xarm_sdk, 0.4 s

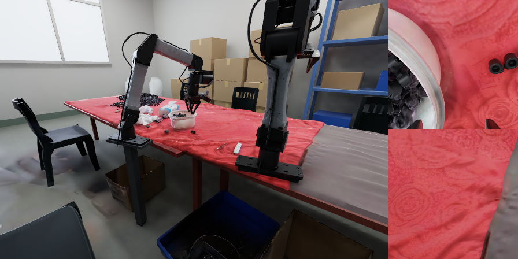R 283 -349 322, 48 -2 -88, 0 -100 3, 98. L 272 102 116, 1 12 -99, -67 -73 -9, 37. Camera -543 -280 331, 86 38 -34, 41 -91 -1
right.set_servo_cartesian([282.9, -349.3, 321.7, 178.2, -28.9, 0.9])
right.set_gripper_position(848)
left.set_servo_cartesian([272.1, 102.4, 115.8, -174.7, 4.3, -42.2])
left.set_gripper_position(322)

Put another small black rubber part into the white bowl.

right.set_servo_cartesian([282.8, -349.2, 321.8, 178.2, -28.9, 0.9])
right.set_gripper_position(850)
left.set_servo_cartesian([250.3, 72.3, 104.4, -176.3, 8.3, -63.3])
